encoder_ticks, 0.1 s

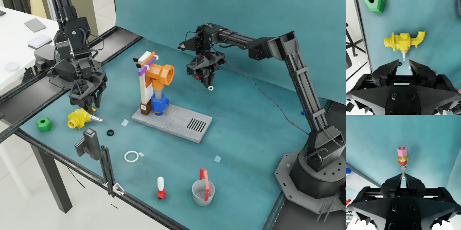R joints -24 45 -29 0 81 -3, 212 -3 35, -4 -13 -99, 94 -35 0, 6. L joints -32 -5 38 0 55 136, -155 220 76, -3 -3 -100, 98 21 -3, 33. Camera -682 -439 796, 61 40 -69, 55 -84 0
1777,2555,1718,2053,2970,2015,6,1688,1994,2480,2051,2669,3591,33

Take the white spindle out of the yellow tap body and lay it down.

1776,2563,1729,2054,2957,2017,0,1687,2001,2479,2051,2671,3590,33
